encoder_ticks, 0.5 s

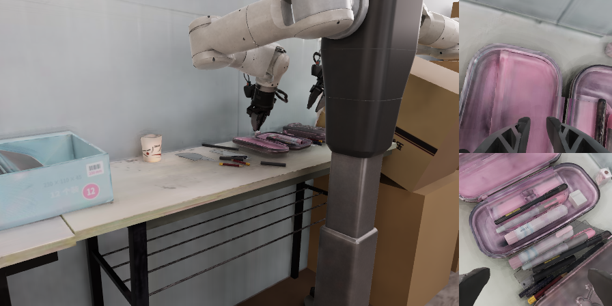R joints -155 -22 148 -132 34 47 49, 281 -283 142, 28 37 -89, 80 -60 0, 82. L joints 14 -76 5 -96 -145 -3 72, 398 -94 73, 34 -18 -92, 5 -98 20, 14. Camera -405 869 315, 68 -69 -26, -71 -70 1
280,1796,3729,550,2430,2588,2609,82,2209,1183,2110,951,394,2010,2869,14

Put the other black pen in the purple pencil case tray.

280,1796,3729,550,2430,2588,2609,82,2191,1194,2133,975,420,1966,2920,15
